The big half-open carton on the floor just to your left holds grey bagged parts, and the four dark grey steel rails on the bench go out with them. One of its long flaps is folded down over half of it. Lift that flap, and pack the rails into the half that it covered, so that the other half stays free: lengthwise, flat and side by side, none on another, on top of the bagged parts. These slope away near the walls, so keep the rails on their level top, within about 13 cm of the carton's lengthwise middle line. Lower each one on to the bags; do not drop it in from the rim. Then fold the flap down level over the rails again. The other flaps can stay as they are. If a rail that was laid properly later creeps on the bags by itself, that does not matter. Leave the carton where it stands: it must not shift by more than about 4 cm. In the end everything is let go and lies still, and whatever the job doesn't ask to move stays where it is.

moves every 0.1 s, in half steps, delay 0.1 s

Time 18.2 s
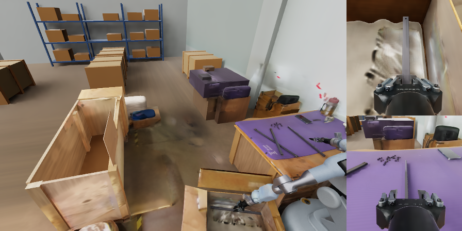C532 R843757551491548587600501510054e927672495 L643894451450586506512500599021e697747415

L494498498
L494498498
L496498500
L496498500
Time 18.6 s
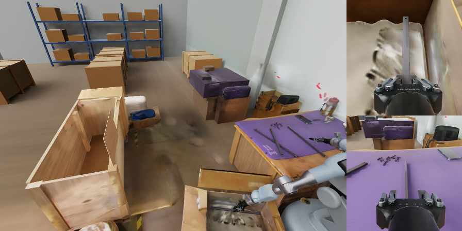C532 R843757551491548587600501510054e927672495 L643894451450586506512500599021e697747415

L496498500
L496498502
L496498502
hold
hold
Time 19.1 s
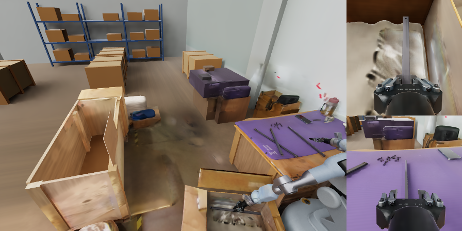C532 R843757551491548587600501510054e926672495 L642894451450586506512500599021e697747415

hold
hold
R500524506 L500500500500500500514
R499550514 L500500500500500500509
R501572516 L500472500500500500508
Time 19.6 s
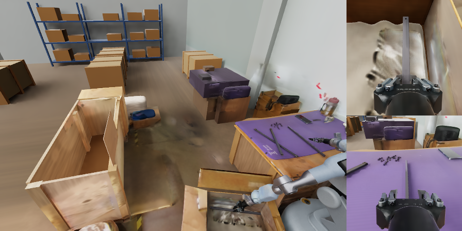C532 R842761552491548587599501510054e925675497 L642894451449586506512500599028e696745414

R501576516 L502446500
R501560510e491552516 L506408502498502498500
R504542506e506550502 L518384507496506496500
R504522502 L519368513492510496500e446392453
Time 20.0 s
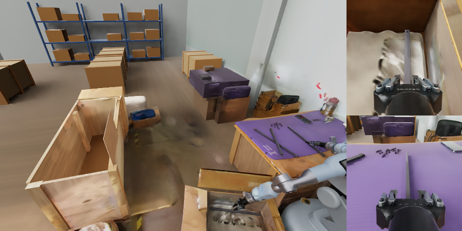C532 R842773554491548587599501510054e922681501 L640876450449586505512502599029e688732409

R502508500 L525368513488510495500e460396456
L529368518488510495500
Re513518491 L525366517488514497500
Re515522489 L523364523490516497500
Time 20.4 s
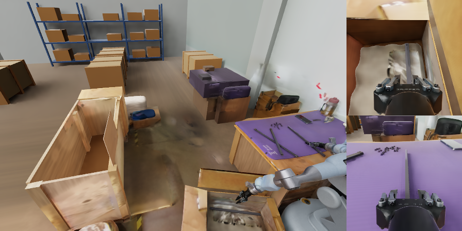C532 R842774554491548587599501510054e923684501 L642848451449586499520512597029e680710401

L525364525488514497500
L526364533490516497500
L528366544494518496500
L530368546496520498500
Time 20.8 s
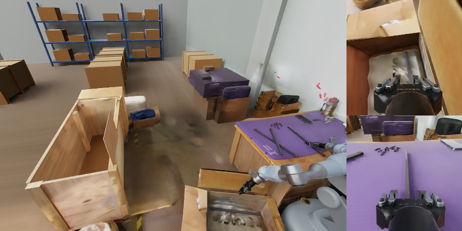C532 R842774554491548587600501510054e924686499 L646817457451587498531520593029e679692393

Re513520491 L531370554498520498500
Re513522489 L539374564500524496500
L536376570504524496500
L542384578506524496500
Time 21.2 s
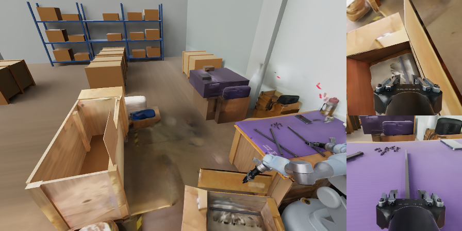C532 R842774554491548587600501510054e925688498 L652793469453588505546520587029e680683387

L544388584508526496500
L549398597512528495500
L547402601514528495500
L552414607516530495500e495508510
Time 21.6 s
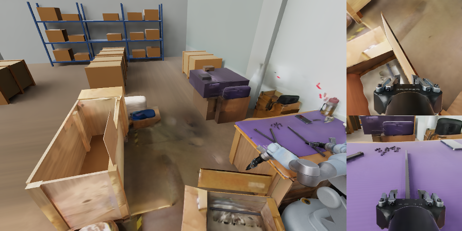C532 R842774554491548587600501510054e926689498 L662773488459589521562511577029e681682386

Re508514494 L556420611518530495500e493516518
Re508514492 L564432608518532493500
L568436610518532493500
L572438610518532495500
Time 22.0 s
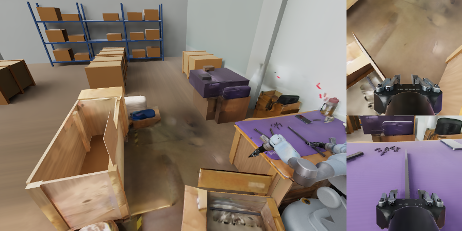C532 R842774554491548587600501510054e927689497 L673760507468587537577501564029e680687390

L578442608518532495500
L587450603518534495500
L593454601516536497500
L601464595514536499500
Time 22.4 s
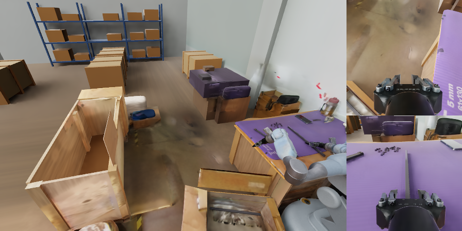C532 R842774554491548587600501510054e927690497 L690750528482583553590492543029e678697400

L605468592516536499500
L614478582514536501500
L616486576510536503500
L624492571510536505500
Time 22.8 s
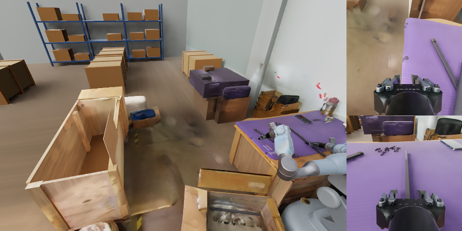C532 R842774554491548587600501510054e927690497 L714746545497577564598488518029e678704415

L621496564510536507500
L631508557508536506500e512492583
Re504510496 L627512553508534508500
Re504510496 L622516544506532508500
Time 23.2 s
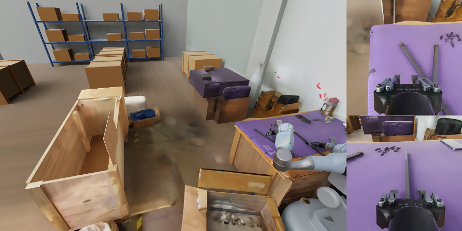C532 R842774554491548587600501510054e927690497 L739745558510572568600493493029e680703431

L614520536504530508500e522496577
L585518526504522506500
L563514517502516506500
L553514513502512506500
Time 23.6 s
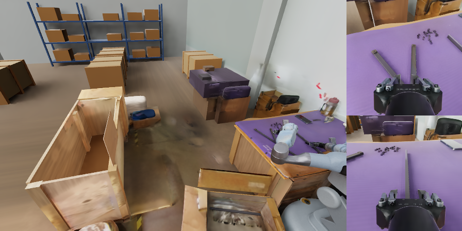C532 R842774554491548587600501510054e927691497 L759749564518571568597499475029e684702444

L559512513502514504500e514476541
L536510508500508502500e507472524
L506502504
hold
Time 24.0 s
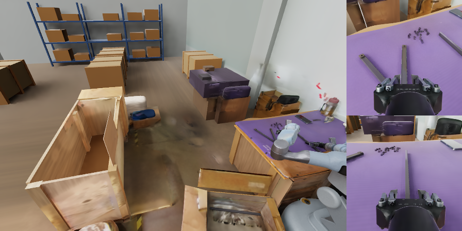C532 R842774554491548587600501510054e927691497 L765750565520571567596500471029e686701449

hold
hold
L502528504494500502519
L502554508486502505519
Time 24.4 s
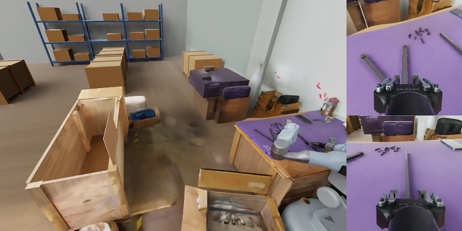C532 R842774554491548587600501510054e927691497 L765753566520573565596500471038e687700451

L502576508484502505514e518488535
L500580508486500503505e516484533
L496560506492500504500
L498540504
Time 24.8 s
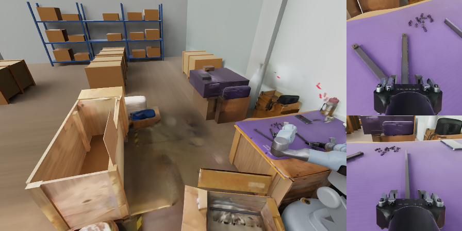C532 R842774554491548587600501510054e927691497 L765766567518578559595500470048e689699455

L498520500
L500512496e502486506
Le502482506
hold
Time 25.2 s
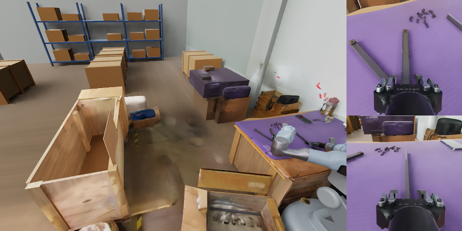C532 R842774554491548587600501510054e927691497 L765768568518578559596500470048e689699456

hold
hold
hold
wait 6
R500500500500502500460 L500500500500500500460
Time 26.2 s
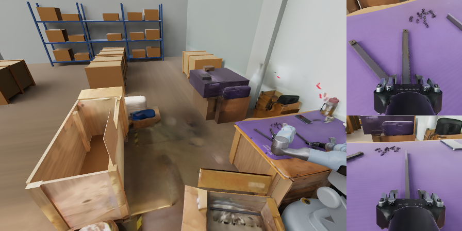C532 R842774554491548587600501509049e927691497 L765768568518579559595500470043e689697456

R500500500500502500460 L500500500500500500460
R496500500500500500460 L500500500500500500462e504468508
R500500500498500500474 L500500500500500500480e503458510
R500500500498500500488 L498498500500500502479
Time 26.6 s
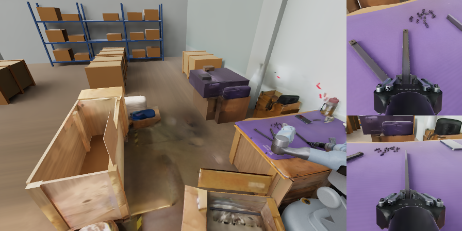C532 R842774554491548587600501509011e927691497 L765768568518579559595500470022e689694457

R500500500500500500490 L500498500500500500479
R500500500500500500490 L500476500e504456506
R500498500500500500490 L500454500e504438504
R500476500 L498432506
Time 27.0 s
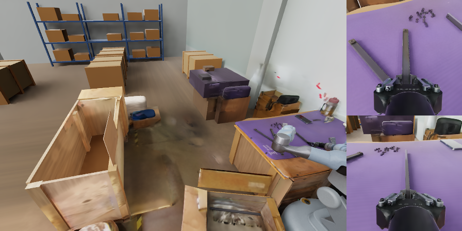C532 R842774554492548587600501509011e928690496 L766765567519579558595499470022e690690457

R500454500 L498428506
R496434502 L498444506
R494428502 L498456506e506442500
R494442502 L496478502e510440503
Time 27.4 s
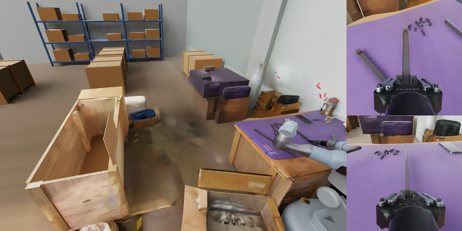C532 R843763554492549587600500509011e931687493 L766754567519579558595499470022e690682457

R496456502 L494486504
R498476502 L494496502
R496486504
R496494502 L500496502
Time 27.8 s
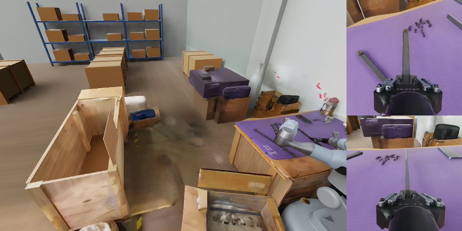C532 R843760554492549587600501509011e932685492 L765754567518579559595500470022e690677457

R496494502
R498496502
R498496502
R498496502
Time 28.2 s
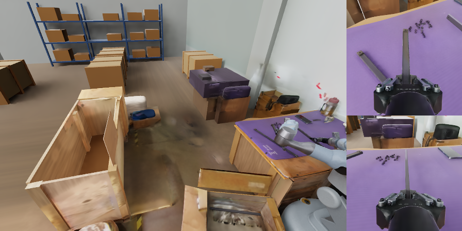C532 R843760554492549587600501509011e932685492 L765753568518579559595500470022e691677457

R498496502
hold
hold
hold
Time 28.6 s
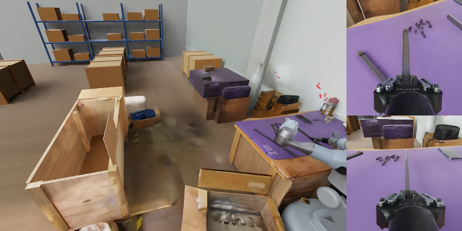C532 R842759554491548587600502509011e932685492 L765753567518579559596500471022e689677454

hold
R484498501500498506490 L475498489500492500490
R468496504497496512490 L451496475500484500490
R452496505495494520490 L412494457500474500490
R441494511495494524490 L393492442500468498490e462494416
R433494511495494526490 L377490435500464498490e461498402
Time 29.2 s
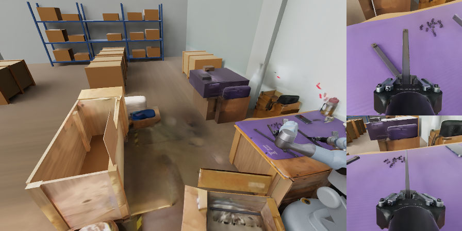C532 R830757555479549585598517514011e931685493 L746752558507579561600499490022e684677442

R431494512495494528490 L379490436500464498490
R431494512495492528490 L379490436500464498490
R431494512495492528490 L379492434500464498490
R431494512493494528490 L377490435500462498490
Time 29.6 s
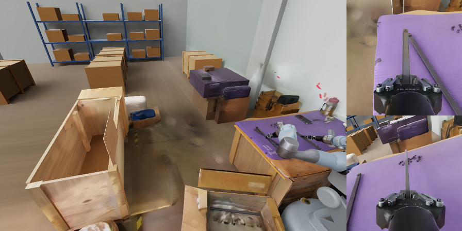C532 R817755557466546582592535518011e928687496 L723750547493579561599498514022e679679425

R431496512493494528490 L377492435500462498490
R431494514495492528490 L379494434500462498490
R433496513495492526490 L379498432500462498490
R433494515495494526490 L382504430500462500490
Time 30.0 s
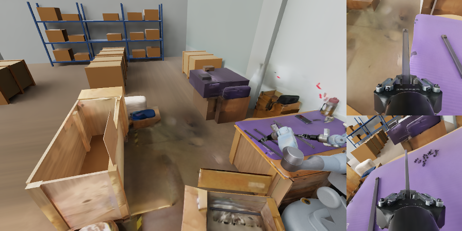C532 R800753559451541577580556522011e924692500 L695750531476579557590496543022e677686405

R431494512495494528490e479536517 L382510426498462502490
R433496513493494528490e479538515 L386522420496462502490
R433498513493494528490 L388528418496460502490
R431494516495494528490 L392540414496460504490
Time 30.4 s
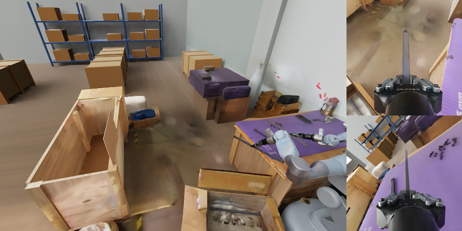C532 R787751560440534573568570523011e920698503 L674753517463579548577498564022e679690394

R431496514493494528490 L399550411494462504490
R433496515493494528490 L407564405490464503490
R433496515495492528490e461520522 L411570405490464505490
R433498517495492528490e455516526 L423582404488466507490e505488484
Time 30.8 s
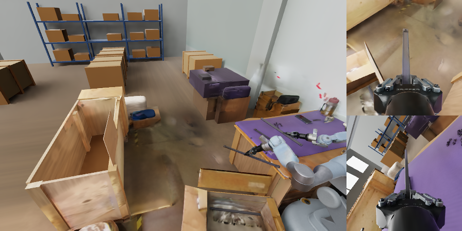C532 R769748562428522566547585523011e912706507 L653765497448580531555504583022e681693386

R435496519495494526490 L431590400487466509490e500484496
R439496517495496524490 L445600401485470509490
R441498513495494524490 L455606402483472509490
R453500512495496520490e459510518 L465610404482476509490
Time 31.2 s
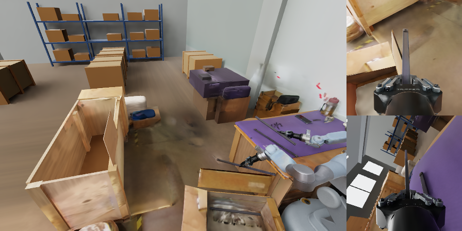C532 R756746564422510562530593522011e903710511 L643784479438577512535514592022e680691389

R467504512495498514490e465496518 L469614406482478509490
R474500509499498510490 L477616411482480509490
R480500507498498508490 L483618413482480509490
R490504503 L486620419488484507490
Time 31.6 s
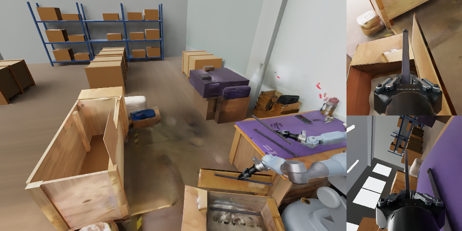C532 R751746565421506561524595521011e899712512 L639804465433575497522524595022e678692400

R498500504 L484622423490486505490
Re494486506 L484622427494488506490
Re494486506 L485620439498492506490e505564554
L487622441502494504490e510576537
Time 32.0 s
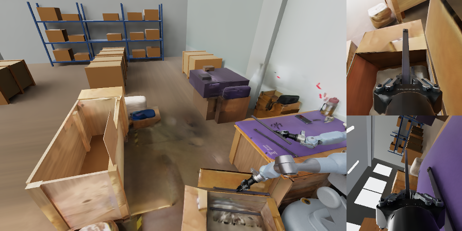C532 R751746565421506561523595521011e898712513 L637832453432572491513524596022e678702416

L491626443504492502490
L490622453508496500490
L490620463512498501490
L488618463514498503490e531598488
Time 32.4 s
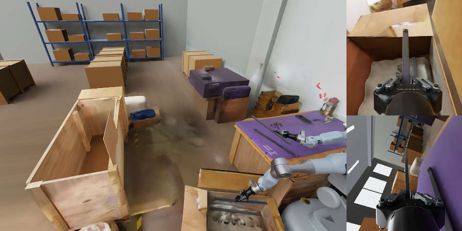C532 R751746566421506561523595521011e898711513 L637857447432573496511515598022e682719420

L492620470516502501490e538606470
L492616468516500499490
L490610465516500499490
L489588479512502501490e554588471
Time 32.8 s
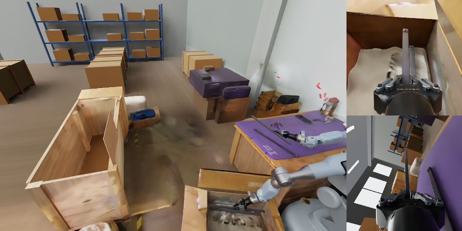C532 R751746566421506561523595521011e898711513 L638880445434575508513501599022e691737417

L489570479504500502490e554578471
L487552485
L490544491
L488534493
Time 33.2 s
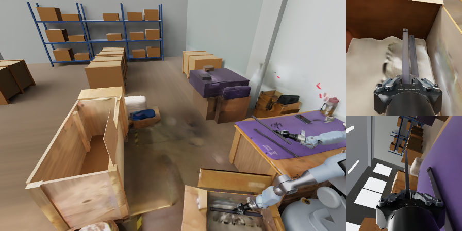C532 R751746566421506561523595521011e898711513 L638891445434574509513500599022e700750415

L488528493e538540492
L488514491e523524485
L491504483
L493500488
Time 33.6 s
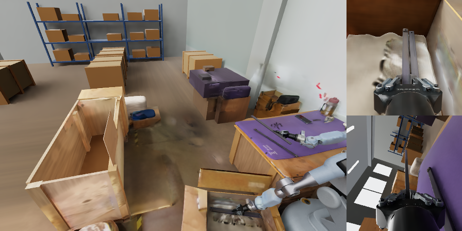C532 R751746566421506561523595521011e898711513 L637894445433574509513500599022e704754415

L496500492
L496500492
L498500494
L498500496
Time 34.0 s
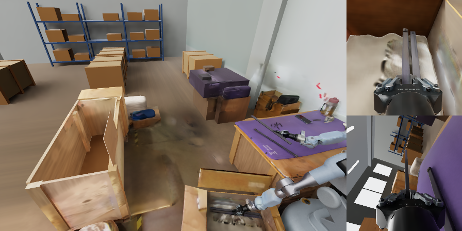C532 R751746566421506561523595521011e898711513 L637894444433574508513500599022e704754415

hold
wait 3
L500498498500500500514
L500498500500500500509
L500474500500500500507
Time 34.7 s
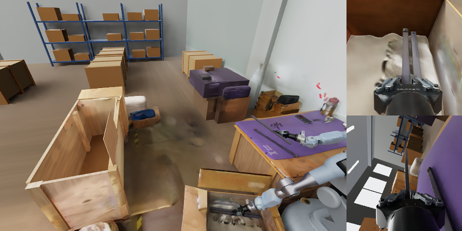C532 R751746566421506561523595521011e898711513 L636893444433574508512501599029e702752414

L504450502
L506410506
L517386515500504496500e423392448
L529374522499506490500e429380444
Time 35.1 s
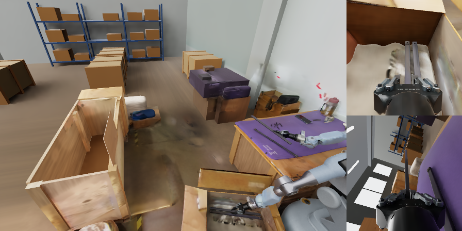C532 R751746566421506561523595521011e898711513 L634876443432573507513502599029e692738409

L539374522499506488500
L541372526499510488500
L543372528499510488500
L538370530497510488500
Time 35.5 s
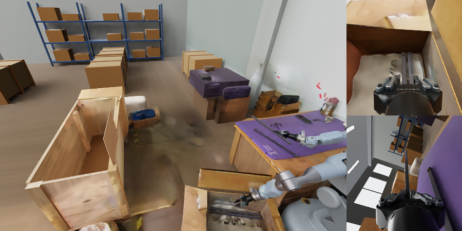C532 R751746566421506561523595521011e898711513 L639850446437577508518504598029e681713400

L538370534499510488500
L538368542501512490500
L540370542501512490500
L541372552501514488500
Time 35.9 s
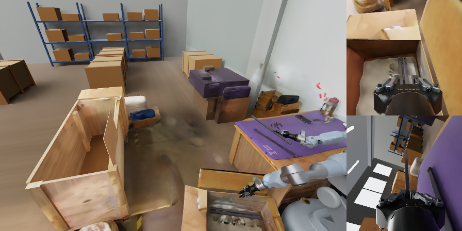C532 R751746566421506561523595521011e898711513 L644824452443582510525505597029e679691393

L541374556503516490500
L541376566505516490500
L544382568505516490500
L542384582509518490500e521438479
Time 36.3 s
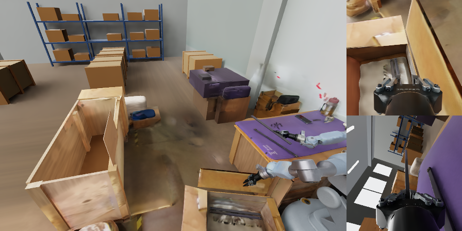C532 R751746566421506561523595521011e898711513 L651799463451585516536503593029e682675386

L544390584511520491500e519448483
L543396588510522493500
L547402595511522491500
L547406605513522491500
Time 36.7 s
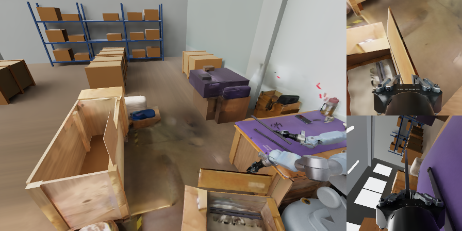C532 R751746566421506561523595521011e898711513 L660779480460587528549494587029e685669382

L544410608514522493500
L548420613516524493500
L550424615516524493500
L552428613516522493500
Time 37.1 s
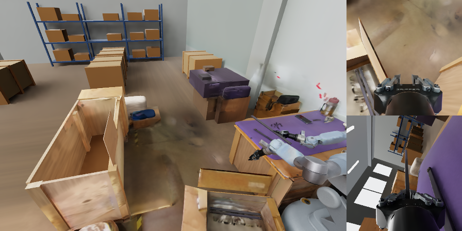C532 R751746566421506561523595521011e898711513 L670763502471586542562484577029e683676384

L556430613516522493500
L562432611514522493500
L566432612514520493500
L574434610514520493500
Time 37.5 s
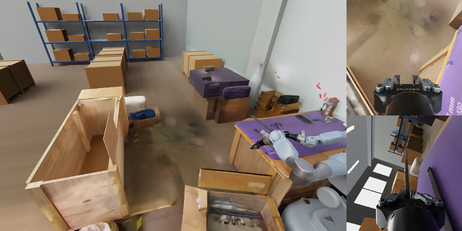C532 R751746566421506561523595521011e898711513 L684749526483583554573474563029e679695398

L577436606514520495500
L585440603514518497500
L589442599514516497500
L599448595512516497500
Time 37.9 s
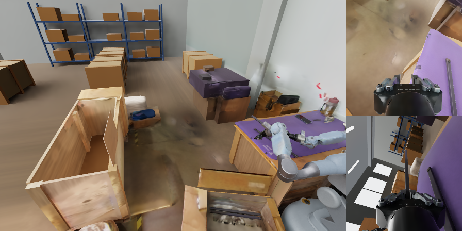C532 R751746566421506561523595521011e898711513 L698740544491578562579468552029e679709415

L601454591510516499500
L610462584510514501500e523506605
L610466578508512502500e525490599
L609472568506510504500
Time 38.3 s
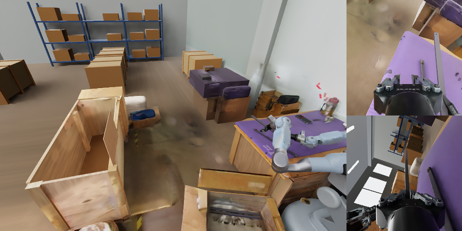C532 R751746566421506561523595521011e898711513 L722732563497574567584465542029e685715439

L607476562506508504500
L586486543504506502500e525480567
L567490530e512466545
L547492522502502504500
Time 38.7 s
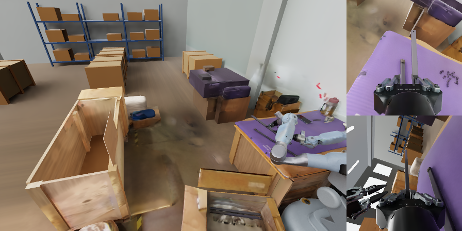C532 R751746566421506561523595521011e898711513 L736729571498572569585465539029e690714452

L551494521
L529498512
L512498505e498482504
Le492482496
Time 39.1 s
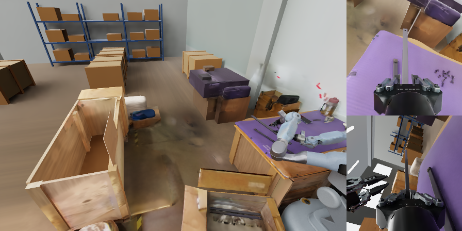C532 R751746566421506561523595521011e898711513 L742729573498572569586466538029e692711456

hold
hold
hold
hold
L505520512496502502526
